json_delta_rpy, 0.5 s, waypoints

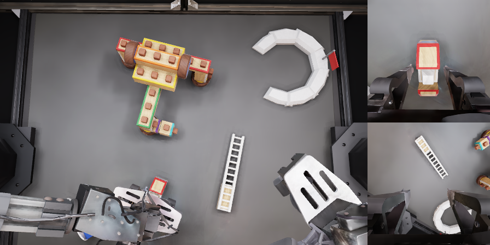R -46 -171 277, 5 14 -99, 77 63 13, 55. L -85 71 35, 0 0 -100, -37 -93 0, 55. Camera 3 0 712, 14 0 -99, 0 -100 0

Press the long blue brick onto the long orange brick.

{"right": {"position": {"x": 0.4, "y": 0.1, "z": 0.4}, "rotation": {"roll": 0.0, "pitch": 0.0, "yaw": -0.1}, "grip": 1.00}, "left": {"position": {"x": 0.0, "y": 0.0, "z": -8.0}, "rotation": {"roll": 0.0, "pitch": 0.3, "yaw": 0.5}, "grip": 1.00}}
